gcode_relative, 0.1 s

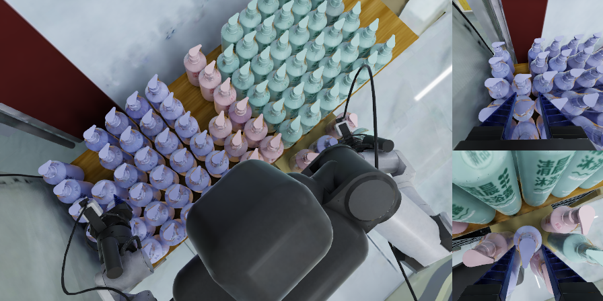R 8 -454 78, 41 -16 -90, -36 -93 0, 56. L 372 230 259, 76 -12 -64, -16 -99 0, 50. Camera 119 -17 1230, 12 -12 -99, -69 -72 0

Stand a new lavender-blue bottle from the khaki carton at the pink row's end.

T1 G91 G1 X1.7 Y-0.4 Z-3.6 A0.0 B0.0 C0.0 S56.5
T2 G91 G1 X0.0 Y0.0 Z0.0 A0.0 B0.0 C0.0 S50.3
